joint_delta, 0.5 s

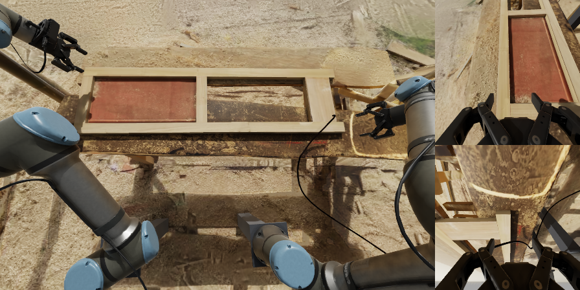R joints -130 -126 -76 -88 116 48, 466 -721 114, 3 50 -86, -100 5 -1, 87. L joints -62 -149 -33 -103 66 123, 812 460 124, -2 -49 -87, -100 4 0, 87. Camera 233 -70 834, 24 -5 -97, -6 -100 3

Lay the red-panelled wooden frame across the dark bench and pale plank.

R491525493479497490501 L505536462500501505501
